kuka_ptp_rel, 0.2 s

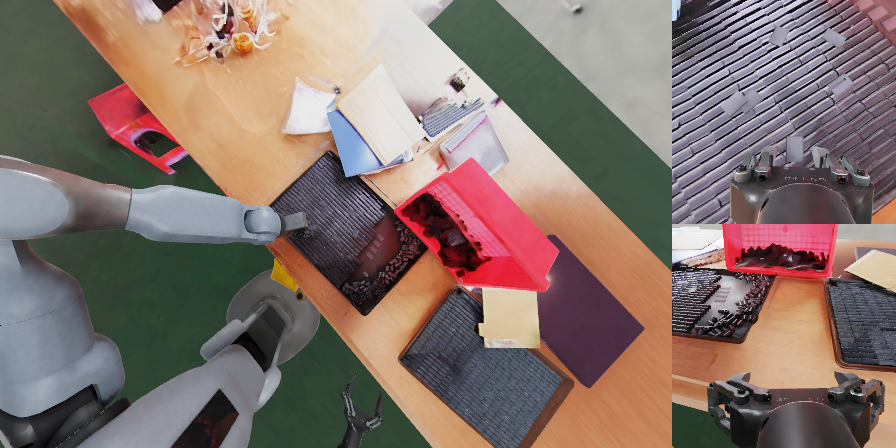R joints -117 70 69 135 26 -29 -29, 299 -329 105, 78 22 -59, 26 -96 -1, 103. L joints 121 51 -53 -104 -121 18 -10, 495 217 31, 30 -17 -94, -50 -86 -1, 46. Camera 516 109 829, 7 6 -100, 76 -65 1

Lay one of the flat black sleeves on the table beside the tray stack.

L: PTP_REL {A1 -0.32, A2 0.11, A3 -0.01, A4 0.16, A5 -0.16, A6 0.18, A7 0.18}
L: GRIP(45.2)
